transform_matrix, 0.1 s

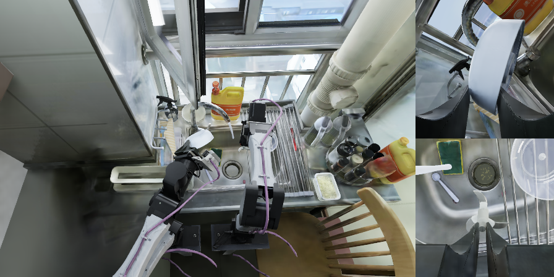R 335 -179 148, 47 -3 -88, -20 -98 -7, 7. L 273 42 264, 92 -38 -12, -34 -58 -74, 29. Camera -114 -4 982, 50 -2 -87, -4 -100 0
right matrix: 0.857 -0.205 0.473 0.335 -0.215 -0.976 -0.034 -0.179 0.469 -0.073 -0.880 0.148; gripper: 0.007
left matrix: -0.207 -0.337 0.918 0.273 -0.720 -0.583 -0.377 0.042 0.663 -0.739 -0.122 0.264; gripper: 0.029

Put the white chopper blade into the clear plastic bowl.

right matrix: 0.860 -0.219 0.460 0.351 -0.223 -0.974 -0.046 -0.204 0.458 -0.064 -0.887 0.161; gripper: 0.000
left matrix: -0.205 -0.336 0.919 0.273 -0.721 -0.583 -0.375 0.042 0.662 -0.739 -0.123 0.264; gripper: 0.018
